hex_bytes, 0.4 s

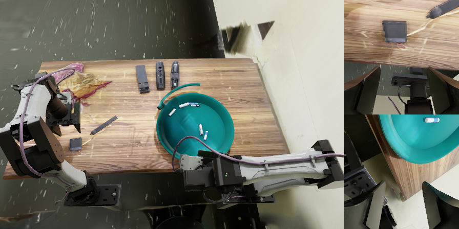R 177 735 209, -1 85 53, 15 -52 84, 58. L -404 761 350, -1 100 1, 98 1 19, 73. Camera 876, 2 87 49, 100 -2 0

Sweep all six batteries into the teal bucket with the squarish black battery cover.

7B58367A488B7C1844530800800800800800800267
